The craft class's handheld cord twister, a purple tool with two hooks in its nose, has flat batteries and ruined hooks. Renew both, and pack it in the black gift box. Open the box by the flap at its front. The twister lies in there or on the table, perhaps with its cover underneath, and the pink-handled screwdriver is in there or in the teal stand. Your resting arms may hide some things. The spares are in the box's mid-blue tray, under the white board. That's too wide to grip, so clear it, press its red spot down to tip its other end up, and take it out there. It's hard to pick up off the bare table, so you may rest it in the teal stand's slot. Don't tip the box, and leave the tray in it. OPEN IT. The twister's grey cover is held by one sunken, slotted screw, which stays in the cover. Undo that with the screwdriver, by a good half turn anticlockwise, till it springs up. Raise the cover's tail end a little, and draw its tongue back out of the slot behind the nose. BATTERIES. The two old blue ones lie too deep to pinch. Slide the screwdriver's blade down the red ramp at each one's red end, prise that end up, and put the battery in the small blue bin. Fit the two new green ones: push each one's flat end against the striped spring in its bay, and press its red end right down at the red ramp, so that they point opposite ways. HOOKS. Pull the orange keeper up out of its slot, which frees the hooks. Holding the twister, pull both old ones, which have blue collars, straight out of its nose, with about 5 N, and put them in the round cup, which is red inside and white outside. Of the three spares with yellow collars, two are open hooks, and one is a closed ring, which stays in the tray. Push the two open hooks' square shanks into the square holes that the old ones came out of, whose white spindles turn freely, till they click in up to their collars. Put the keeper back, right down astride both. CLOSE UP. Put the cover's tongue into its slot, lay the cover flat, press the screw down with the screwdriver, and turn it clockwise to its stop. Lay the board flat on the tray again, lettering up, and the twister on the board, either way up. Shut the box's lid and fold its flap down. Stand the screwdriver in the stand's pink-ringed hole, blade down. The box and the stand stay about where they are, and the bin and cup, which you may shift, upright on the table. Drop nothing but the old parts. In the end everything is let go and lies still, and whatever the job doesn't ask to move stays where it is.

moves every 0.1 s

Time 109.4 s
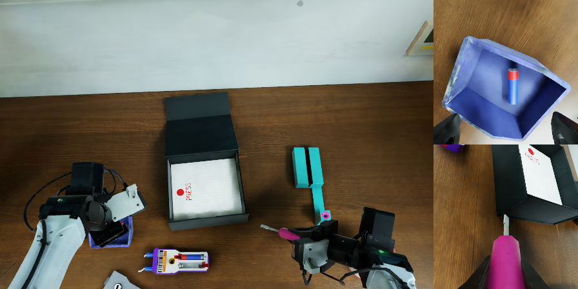C562 R539710302426554540500441581021 L436713310497598521551520416065

L538486489497513499500
L540484490498513499500
L543482490499514499500
L531483497502509498500
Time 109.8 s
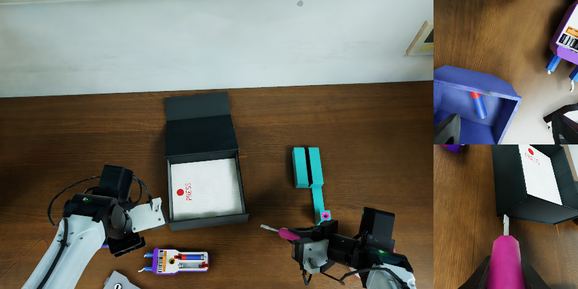C562 R539710302426554540500441581021 L448713304499599512536512408065

L531483496502508498500
L535482493500509498500
L543481489499512499500
L544485489499512499500
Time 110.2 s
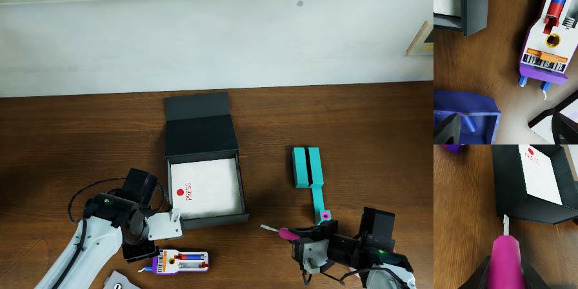C562 R539710302426554540500441581021 L456711300500600508525508404065

L544490488498512499500
L543494487496511500500
L539506488496509500500
L536515491497508500500
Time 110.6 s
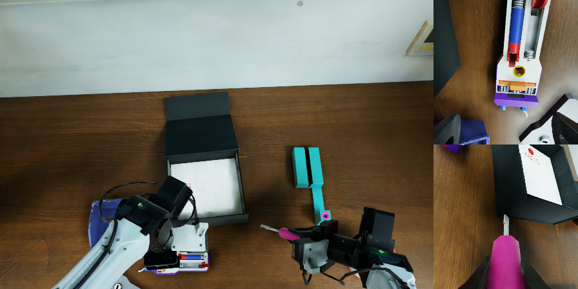C562 R539710302426554540500441581021 L469711295499600503509503400065

L530519492497506500500
L523516492498504500500
L516516492498502500500
L512517492498501500500
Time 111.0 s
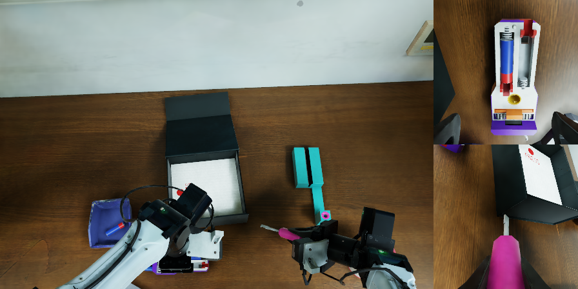C562 R539710302426554540500441581021 L477717293498600502501502400065

L510518492497501500500
L509516492497501500500
L508511493
L506510494
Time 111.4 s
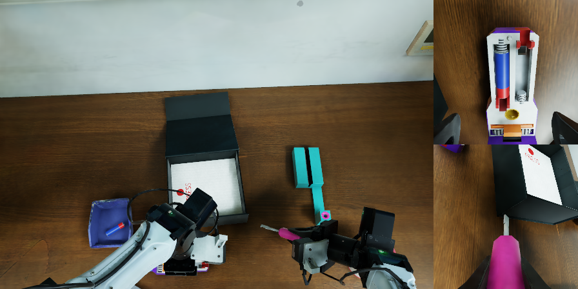C562 R539710302426554540500441581021 L478721293498600501500501400065

L505510495
L504511495
L504511495
L504510495
